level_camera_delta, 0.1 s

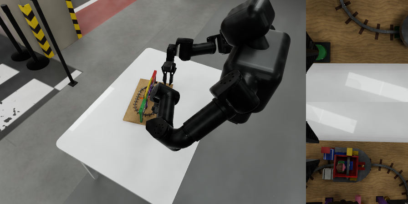R 106 941 929, -3 97 -25, -97 3 23, 24. L 52 1011 687, 5 99 16, 97 -1 -25, 0. Camera 1082, 0 78 63, 100 0 0

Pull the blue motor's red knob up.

R498493501500500501499 L500500500500500500500
